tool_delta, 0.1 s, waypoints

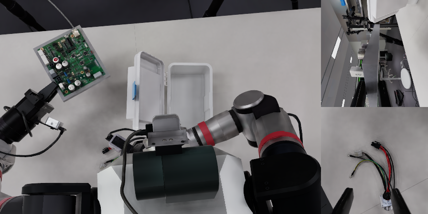R -100 1120 -6, -44 90 -6, 51 30 81, 57. L -320 1001 214, 70 1 71, -1 100 -1, 16. Camera 1212, 0 99 15, 100 0 0

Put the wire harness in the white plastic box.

R461530473490472490500 L500500500500499500484
